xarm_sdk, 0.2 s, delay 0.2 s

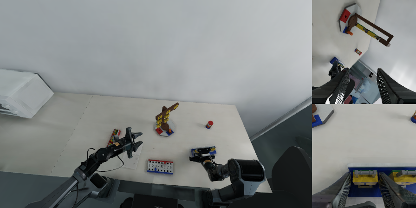R 260 -263 41, 74 15 -66, 20 -98 0, 47. L 222 121 259, 64 -61 -46, 63 8 77, 49. Camera -56 18 917, 63 4 -78, 10 -100 2
right.set_servo_cartesian([260.2, -263.1, 40.8, 179.9, -49.0, 11.9])
right.set_gripper_position(401)
left.set_servo_cartesian([222.3, 120.6, 258.8, 120.9, 25.9, 60.8])
left.set_gripper_position(416)

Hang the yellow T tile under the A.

right.set_servo_cartesian([261.1, -263.3, 42.0, 179.8, -49.6, 11.8])
right.set_gripper_position(214)
left.set_servo_cartesian([222.2, 120.5, 258.9, 120.9, 26.0, 60.8])
left.set_gripper_position(423)
